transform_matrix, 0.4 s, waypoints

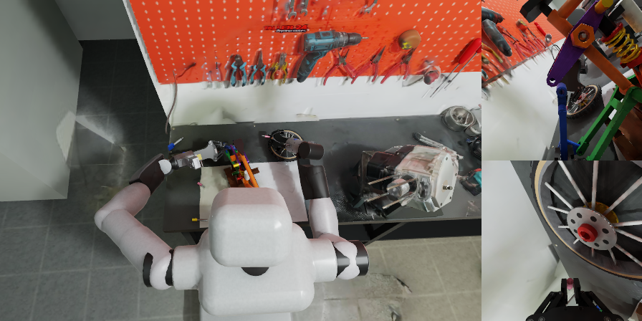R 569 -125 71, 64 49 -59, -75 26 -61, 9. L 517 68 95, 35 -94 -6, -74 -23 -64, 10. Camera -117 42 1152, 47 -3 -88, -5 -100 1
right matrix: 0.145 -0.753 0.641 0.569 -0.833 0.257 0.490 -0.125 -0.534 -0.605 -0.591 0.071; gripper: 0.009
left matrix: -0.581 -0.737 0.347 0.517 -0.268 -0.229 -0.936 0.068 0.769 -0.636 -0.064 0.095; gripper: 0.010

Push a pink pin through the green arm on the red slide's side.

right matrix: 0.508 -0.644 0.572 0.544 -0.774 -0.050 0.631 -0.051 -0.378 -0.763 -0.524 0.064; gripper: 0.000
left matrix: -0.581 -0.737 0.346 0.517 -0.268 -0.228 -0.936 0.068 0.768 -0.637 -0.065 0.095; gripper: 0.000
